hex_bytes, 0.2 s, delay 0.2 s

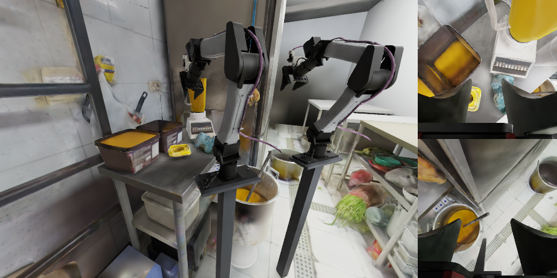R 452 33 896, -27 55 79, 95 0 33, 87. L -98 70 783, -36 61 70, 90 4 43, 51. Camera 929, 0 36 93, 100 0 0

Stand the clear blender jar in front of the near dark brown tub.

80080080080080080000082183D94181C94B770AB6
